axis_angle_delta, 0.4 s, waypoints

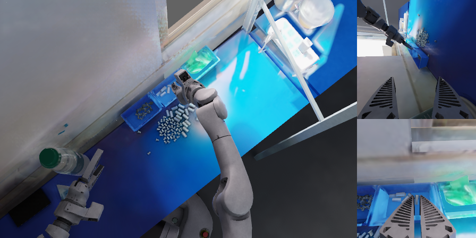R 681 124 39, 29 49 -82, 86 -50 1, 15. L 281 255 150, 93 0 -37, -37 2 -93, 119. Camera 271 -54 1393, 20 8 -98, 38 -93 0

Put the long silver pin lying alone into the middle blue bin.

right position: -1.5 -3.0 5.3; rotation: -0.45 -0.86 -0.26 0.3; gripper: 3.5
